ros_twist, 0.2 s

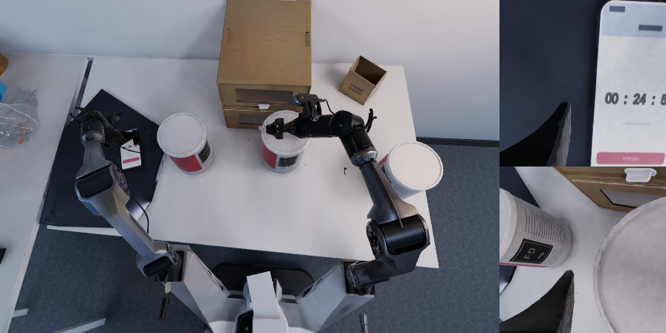R 389 -49 230, 31 63 -71, 34 -77 -53, 99. L 394 518 43, 10 3 -99, 29 -96 1, 99. Camera -1 4 958, 34 5 -94, 5 -100 -3

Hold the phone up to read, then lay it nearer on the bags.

right_twist: {linear: {x: 0.004, y: -0.003, z: 0.003}, angular: {x: 0.00, y: -0.02, z: -0.02}}
right_gripper: {position: 0.100}
left_twist: {linear: {x: -0.002, y: 0.002, z: -0.058}, angular: {x: 0.00, y: 0.00, z: 0.00}}
left_gripper: {position: 0.100}
